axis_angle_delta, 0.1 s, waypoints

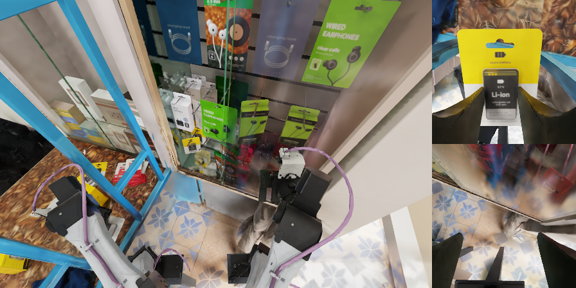R 190 -242 303, 83 2 -56, 1 -100 -1, 87. L 91 334 226, 7 48 -88, 99 -17 -1, 38. Camera -82 -61 866, 62 1 -78, -1 -100 -3

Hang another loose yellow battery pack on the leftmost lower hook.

right position: 0.0 0.0 0.0; rotation: -0.60 -0.68 0.42 0.1
left position: -0.9 -6.2 0.2; rotation: 0.03 -0.28 -0.96 17.6; gripper: 0.0
